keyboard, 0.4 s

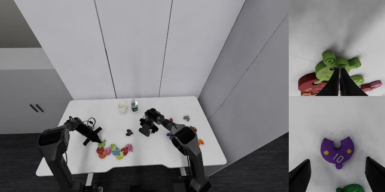R 37 833 453, -5 100 5, -83 -7 55, 69. L -302 854 369, 52 84 -16, 65 -27 71, 0. Camera 880, 1 72 69, 100 -1 0

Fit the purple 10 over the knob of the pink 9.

R> a5 f23 s1 k2 q2 l2 x6
